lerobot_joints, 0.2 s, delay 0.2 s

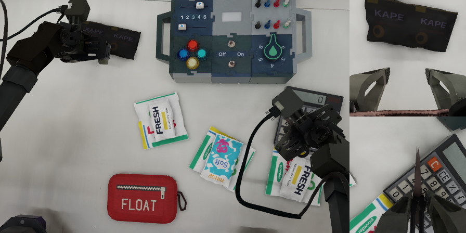R joints -20 15 36 18 28 -76, 353 -383 81, 24 8 -97, 64 -76 9, 15. L joints -15 47 -24 0 64 -13, 527 148 71, 4 -1 -100, -6 -100 1, 62. Camera 297 -187 860, 9 13 -99, 4 -99 -13
{"right_j1.pos": -20.2, "right_j2.pos": 15.1, "right_j3.pos": 36.0, "right_j4.pos": 18.1, "right_j5.pos": 27.7, "right_j6.pos": -75.8, "right_grip.pos": 23, "left_j1.pos": -15.3, "left_j2.pos": 46.9, "left_j3.pos": -23.8, "left_j4.pos": 0.3, "left_j5.pos": 63.8, "left_j6.pos": -13.0, "left_grip.pos": 92}

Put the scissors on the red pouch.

{"right_j1.pos": -11.7, "right_j2.pos": 10.7, "right_j3.pos": 45.1, "right_j4.pos": 17.4, "right_j5.pos": 24.6, "right_j6.pos": -73.3, "right_grip.pos": 0, "left_j1.pos": -15.3, "left_j2.pos": 46.9, "left_j3.pos": -23.8, "left_j4.pos": 0.3, "left_j5.pos": 63.8, "left_j6.pos": -13.0, "left_grip.pos": 92}
